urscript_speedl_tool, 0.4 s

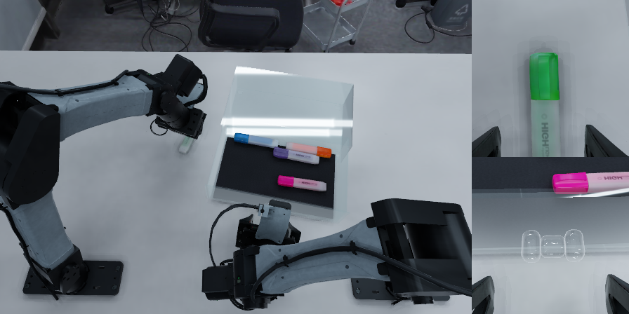R 78 668 193, 17 62 77, 98 -1 -20, 79. L -120 666 450, 13 94 32, 93 -1 -36, 59. Camera 712, 0 88 48, 100 -1 0

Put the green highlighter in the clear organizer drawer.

speedl(in_tool([0.000, 0.000, 0.000, 0.00, 0.00, 0.00]), a=5) # right
rq_move(47) # right
speedl(in_tool([-0.021, -0.003, 0.055, -0.01, 0.00, -0.01]), a=5) # left
rq_move(204) # left
